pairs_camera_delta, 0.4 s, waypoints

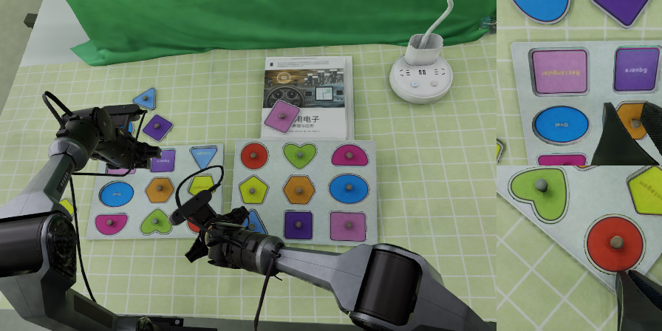R -72 133 854, -19 5 98, 77 -62 18, 4. L -238 -6 888, 13 28 95, 99 -2 -13, 31. Camera 837, -12 -41 -90

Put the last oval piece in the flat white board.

R: position x=+2 y=+3 z=+3 rotation rx=-0.5 ry=+1.0 rz=-0.2 grip=-1 | L: position x=-67 y=-88 z=+59 rotation rx=+6.6 ry=+2.8 rz=+5.8 grip=+1
